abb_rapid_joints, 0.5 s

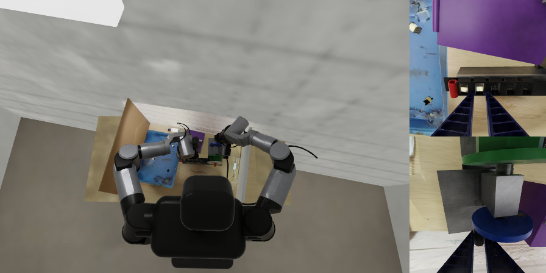R joints 94 -172 -86 -81 85 -52 -37, 433 -112 90, 0 17 -99, 2 99 17, 17. L joints -72 41 -77 -96 72 77 17, 325 80 71, 0 -1 -100, -2 -100 1, 20. Camera 66 -12 1362, 30 0 -95, 2 -100 1
T_ROB_R: MoveAbsJ [93.6,-172.3,-85.8,-81.0,84.9,-51.5,-37.0], vmax, fine, tool0;
T_ROB_R: g_MoveTo 16.9;
T_ROB_L: MoveAbsJ [-72.0,40.5,-77.0,-96.3,71.9,76.7,17.1], vmax, fine, tool0;
T_ROB_L: g_MoveTo 19.9;

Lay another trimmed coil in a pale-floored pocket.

T_ROB_R: g_MoveTo 0.0;
T_ROB_L: MoveAbsJ [-74.3,42.7,-75.0,-99.9,74.7,79.7,15.8], vmax, fine, tool0;
T_ROB_L: g_MoveTo 19.5;
